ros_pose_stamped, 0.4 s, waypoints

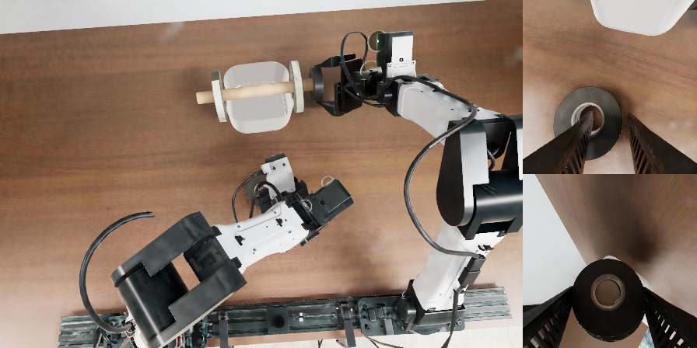R 499 -124 82, 46 66 -60, -77 -4 -63, 76. L 280 -2 26, 62 21 -76, 30 -95 -2, 39. Camera 60 30 791, 31 -1 -95, -7 -100 -1
right_pose: {position: {x: 0.4987, y: -0.1245, z: 0.0823}, orientation: {x: -0.721, y: 0.529, z: 0.013, w: 0.447}}
right_gripper: {position: 0.0763}
left_pose: {position: {x: 0.2799, y: -0.0023, z: 0.0261}, orientation: {x: -0.927, y: -0.138, z: -0.344, w: 0.061}}
left_gripper: {position: 0.0387}

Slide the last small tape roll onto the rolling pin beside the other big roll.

right_pose: {position: {x: 0.4984, y: -0.1125, z: 0.0850}, orientation: {x: -0.721, y: 0.527, z: 0.011, w: 0.450}}
right_gripper: {position: 0.0354}
left_pose: {position: {x: 0.2778, y: -0.0051, z: 0.0445}, orientation: {x: -0.928, y: -0.139, z: -0.341, w: 0.056}}
left_gripper: {position: 0.0434}
